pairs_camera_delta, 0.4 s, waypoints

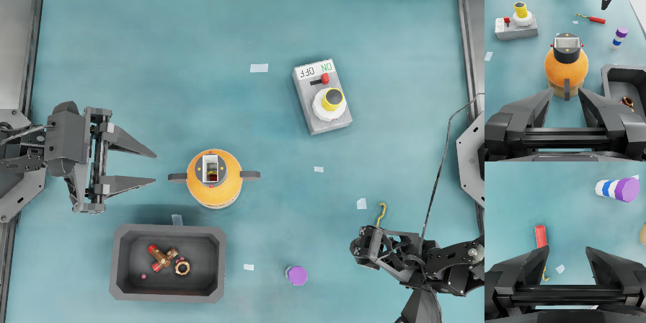R 207 152 687, -37 15 91, -87 -39 -29, 50. L -149 9 652, 87 11 48, 1 97 -24, 33. Camera 781, 2 -20 -98

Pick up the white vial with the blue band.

R: position x=-24 y=-3 z=-6 rotation rx=-15.0 ry=-11.5 rz=+2.1 grip=-1 | L: position x=+5 y=+3 z=-5 rotation rx=-0.1 ry=+0.4 rz=+0.6 grip=+1
